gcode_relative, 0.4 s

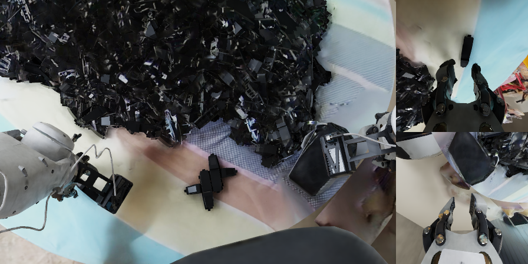R 277 -346 184, 0 0 -100, 99 -11 0, 35. L 392 210 35, 0 -1 -100, -72 69 0, 35. Camera 188 7 968, 25 -7 -97, -26 -97 0

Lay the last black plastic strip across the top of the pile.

T1 G91 G1 X0.0 Y0.0 Z0.0 A0.0 B0.0 C0.0 S35.7
T2 G91 G1 X0.7 Y2.7 Z-0.6 A-0.1 B0.1 C-9.0 S35.6
